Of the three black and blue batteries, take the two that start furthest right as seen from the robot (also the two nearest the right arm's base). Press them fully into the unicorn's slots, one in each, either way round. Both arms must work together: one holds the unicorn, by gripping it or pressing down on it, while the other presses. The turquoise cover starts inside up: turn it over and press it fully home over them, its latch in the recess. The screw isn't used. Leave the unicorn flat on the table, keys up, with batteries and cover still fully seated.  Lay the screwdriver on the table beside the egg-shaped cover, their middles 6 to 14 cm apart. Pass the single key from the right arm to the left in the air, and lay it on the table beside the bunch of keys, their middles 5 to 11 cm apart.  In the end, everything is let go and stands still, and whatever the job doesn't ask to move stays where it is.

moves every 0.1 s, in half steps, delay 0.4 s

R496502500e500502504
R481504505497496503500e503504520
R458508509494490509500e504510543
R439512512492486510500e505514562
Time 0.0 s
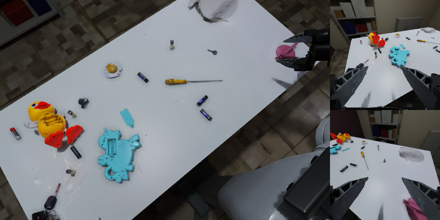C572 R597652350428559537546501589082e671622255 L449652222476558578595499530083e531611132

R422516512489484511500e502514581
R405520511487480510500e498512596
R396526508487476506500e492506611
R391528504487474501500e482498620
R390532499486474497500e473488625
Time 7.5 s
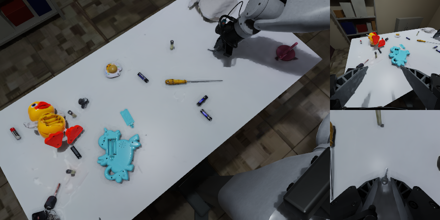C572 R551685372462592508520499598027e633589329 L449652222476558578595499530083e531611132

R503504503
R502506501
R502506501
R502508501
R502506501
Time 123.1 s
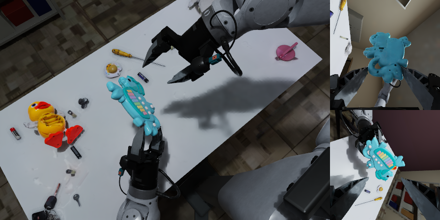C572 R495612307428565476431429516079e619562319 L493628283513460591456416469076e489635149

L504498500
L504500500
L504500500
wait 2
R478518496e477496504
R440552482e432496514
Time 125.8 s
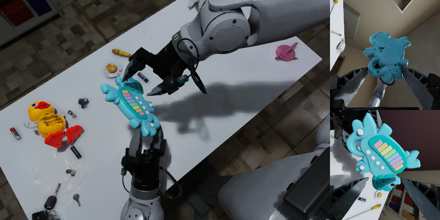C572 R481624304427565477432429516079e603562321 L492626283510456589451420466076e491638150

R494506498
R494506498
R496506499
R496504499
R496504499
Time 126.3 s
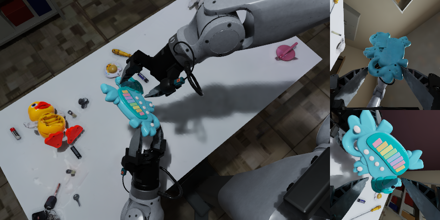C572 R480626303427565477432429516079e601562322 L492626283510456589451420466076e491638150

R494504498
R494506498
R494506498
R496504499
R496504499
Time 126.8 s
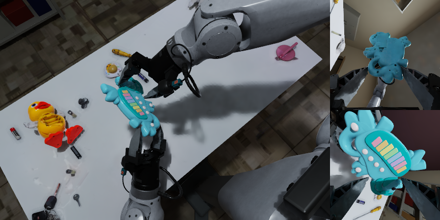C572 R479627303427565477431429516079e599562322 L492626283510456589451420466076e491638150

R496504499
R498502499503500499460
R500500500503500499460
R500500500500500500460
R500498500500500500460
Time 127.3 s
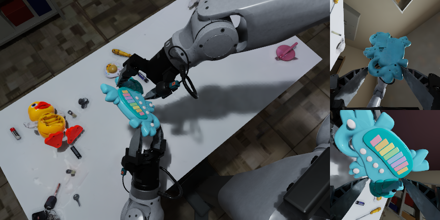C572 R478628303427565477431429516079e598562322 L492626283510456589451420466076e491638150

R500498500500500500460
hold
hold
hold
hold
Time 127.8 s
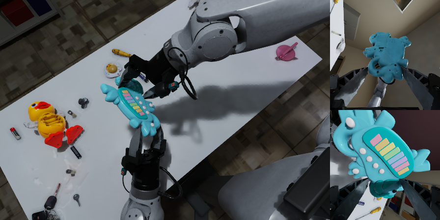C572 R477628303428565478431429515068e598562322 L492626283510456589451420466076e491638149

L498500499500498500514
L498500499500498500507
L498500499500500500505
hold
hold
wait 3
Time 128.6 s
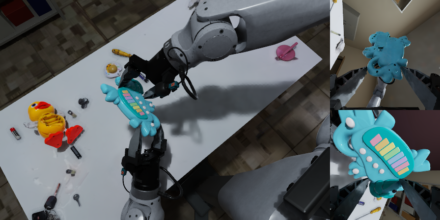C572 R477628303428565478431429515068e598562322 L492625283510455589451420465081e492638149

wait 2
L499504493e509500495
L497512475503500499500e524496484
L493524452e542490471
L490532440e552482463
L491534442496496499500e550478466
L492526460e536482476
L496512483e517492490
L498502495
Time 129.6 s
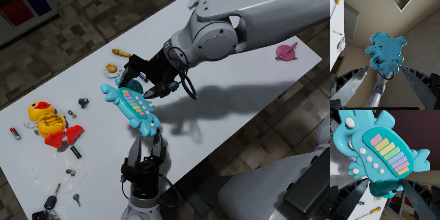C572 R477628303428565478431429515068e598562322 L492628276511454588450421465081e496636146

hold
hold
hold
hold
R503522510503502493490e490500498
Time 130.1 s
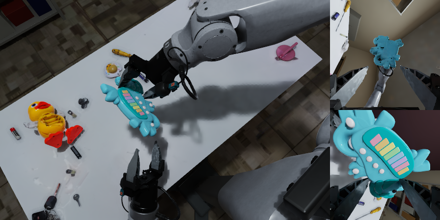C572 R477628303428565478431429515068e597562321 L491632269509456589451420465081e503633142

R513576533509508473490e463500496
R534640559515514448490e428502491
R561676574520520428490e402508482
R581676578526522420490e386516473
R592652571528522421490e383524468
R589618557526520431490e396528465
R571578539521516448490e418528467
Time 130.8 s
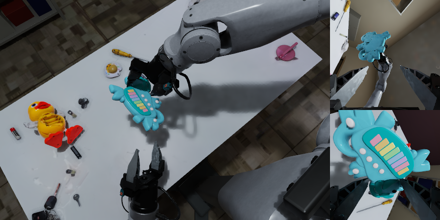C572 R481642310440579486420443516068e591562320 L491632269509455589451420465081e503634142

R544544520513508467490e449520477
R517518505505502487490e476510490
R504508501
R504504500
R504504500
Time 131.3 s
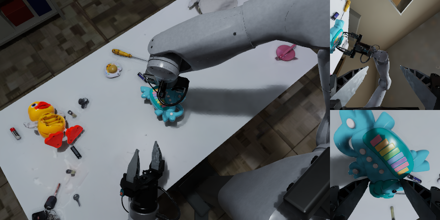C572 R502675328499599513404495529067e566567313 L491632269509455589451420465081e503634142

R504504500
R504502500
R503502497
R503502497
hold
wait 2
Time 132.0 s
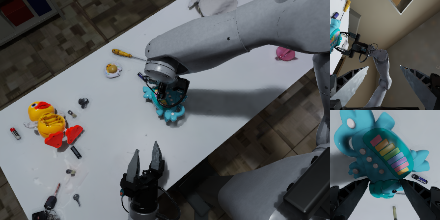C572 R504677329505599516404500530067e563568312 L491632269509455589451420465081e503634141

R500510500
R498520499497498501490
R498524499
R499522502
R499518504
R499514504
R497510503
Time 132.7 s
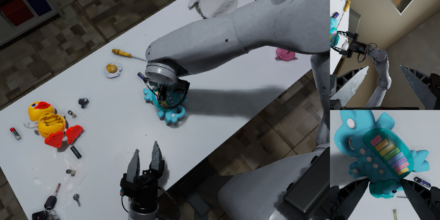C572 R505680328505599515404500529067e562569312 L491632269509455589451420465081e503634141

R497510503
R499506504500500500514
R499502504500500500513
R499500502500500500511
hold
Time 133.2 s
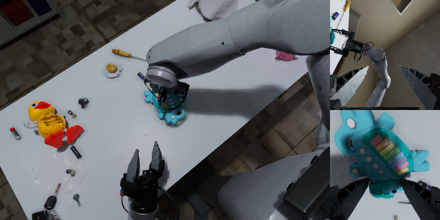C572 R505684328505599514404500529067e561571313 L491632269509455589451420465081e503634141

hold
hold
hold
R498488499
R499476497
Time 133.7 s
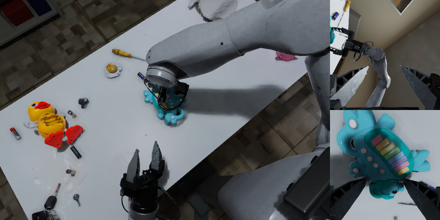C572 R504685328505599514404501529079e561572313 L491632269509455589451420465081e503634141

R497474497
R497474497
R500470496
R500468496
R498468495
R498474495
R497474497
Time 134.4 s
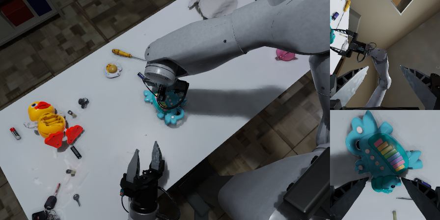C572 R504680328505599514404501529079e562569312 L491632269509455589451420465081e503634141

R500472496
R498468495
R498468495
R498468495
R500468496
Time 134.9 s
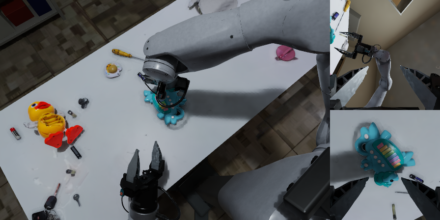C572 R504673327505599514404501529079e564566311 L491632269509455589451420465081e503634141

R499480497
R498492499
hold
hold
hold
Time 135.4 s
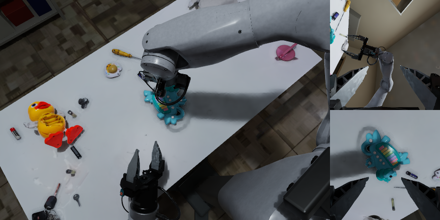C572 R503666326505599514404501529079e566562309 L491632269509455589451420465081e503634141

hold
hold
hold
hold
hold
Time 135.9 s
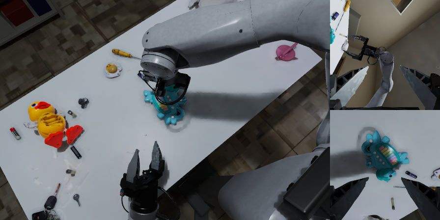C572 R503665325505599514404501529079e566562309 L491632269509455589451420465081e503634141

hold
hold
hold
hold
hold
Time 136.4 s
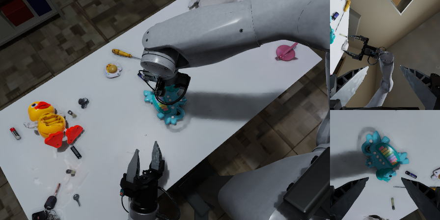C572 R503665325505599514404500529079e566562309 L491632269509455589451420465081e503634141

done
